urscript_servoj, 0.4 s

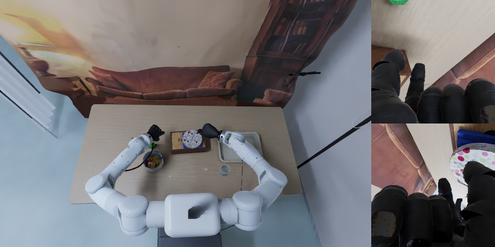R joints -48 -42 29 -79 -79 -22 -29, 541 -118 160, 14 43 -89, -58 -69 -43, 32, tips 5 -128 190, 5 -168 193, -6 -135 119, 4 -134 105, 26 -135 103. L joints 45 -38 -24 -86 55 -7 -6, 546 183 109, -2 -29 -96, 91 -41 11, 24, tips 17 135 191, 20 170 187, -2 143 106, 14 142 90, 39 133 86. Camera -103 27 1410, 50 -2 -87, -4 -100 0
servoj([-0.8315, -0.7379, 0.5078, -1.3808, -1.3721, -0.3786, -0.4977]) # right
rq_move(164) # right
set_thumb([0.005, -0.128, 0.190]) # right
set_index([0.005, -0.168, 0.193]) # right
set_middle([-0.006, -0.135, 0.119]) # right
set_ring([0.004, -0.134, 0.105]) # right
set_little([0.026, -0.135, 0.103]) # right
servoj([0.7876, -0.6578, -0.4191, -1.5008, 0.9532, -0.1254, -0.1078]) # left
rq_move(191) # left
set_thumb([0.017, 0.135, 0.191]) # left
set_index([0.020, 0.170, 0.187]) # left
set_middle([-0.002, 0.143, 0.106]) # left
set_ring([0.014, 0.142, 0.090]) # left
set_little([0.039, 0.133, 0.086]) # left

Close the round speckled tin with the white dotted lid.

servoj([-0.8292, -0.7379, 0.5078, -1.3808, -1.3721, -0.3807, -0.4951]) # right
rq_move(156) # right
set_thumb([0.006, -0.129, 0.190]) # right
servoj([0.8408, -0.7242, -0.4515, -1.5808, 1.0768, -0.0324, -0.0723]) # left
rq_move(177) # left
set_thumb([0.016, 0.134, 0.191]) # left
set_index([0.019, 0.171, 0.188]) # left
